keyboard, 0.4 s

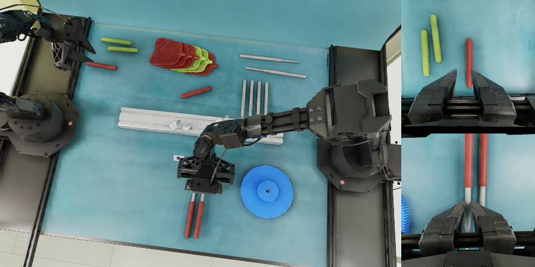R 20 870 94, -7 83 -55, -99 0 12, 8. L -332 840 505, 56 83 2, -19 15 -97, 20. Camera 897, 1 96 29, 100 -1 0

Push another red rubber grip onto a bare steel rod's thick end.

R> d1 f10 l1 x8 L> x1
